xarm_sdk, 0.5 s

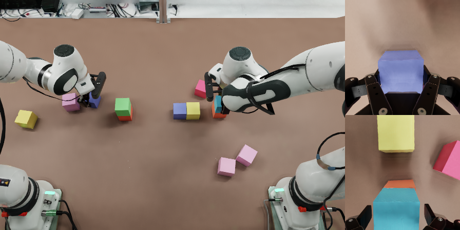R 382 -258 88, -1 -1 -100, 100 1 -1, 86. L 446 352 31, -2 0 -100, -97 23 2, 69. Camera -147 -18 1094, 43 -2 -90, -2 -100 1
right.set_servo_cartesian([381.8, -258.1, 88.2, -179.2, 0.6, 90.6])
right.set_gripper_position(824)
left.set_servo_cartesian([445.8, 351.6, 30.8, 179.0, 0.0, -103.2])
left.set_gripper_position(660)

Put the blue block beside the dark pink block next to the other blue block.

right.set_servo_cartesian([419.0, -329.8, 156.6, -179.8, -0.1, 85.5])
right.set_gripper_position(850)
left.set_servo_cartesian([439.5, 325.4, 87.1, 180.2, 0.1, -101.4])
left.set_gripper_position(163)
